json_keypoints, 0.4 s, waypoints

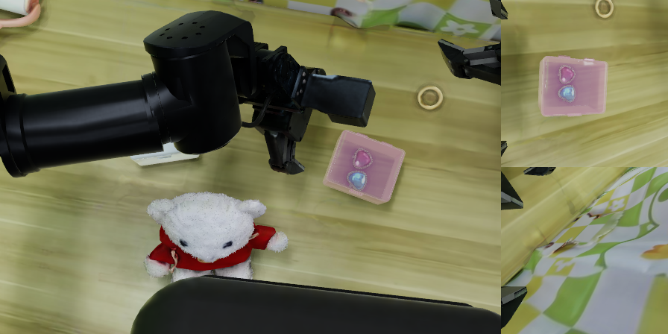R 461 -196 242, 50 56 -66, 74 -67 0, 78. L 342 -34 98, -13 -45 -88, -98 21 4, 106. Camera 157 29 920, 15 2 -99, 12 -99 0
{"right": {"points": [401.6, -263.4, 321.0, 424.9, -163.4, 241.9, 498.0, -229.0, 241.5]}, "left": {"points": [357.4, 19.5, 203.8, 280.1, -21.2, 100.2, 403.3, -47.5, 95.2]}}

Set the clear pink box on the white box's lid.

{"right": {"points": [401.5, -263.2, 321.3, 425.0, -163.4, 242.1, 497.7, -228.7, 241.7]}, "left": {"points": [322.6, -54.1, 195.2, 249.5, -92.7, 87.7, 373.2, -118.3, 87.0]}}
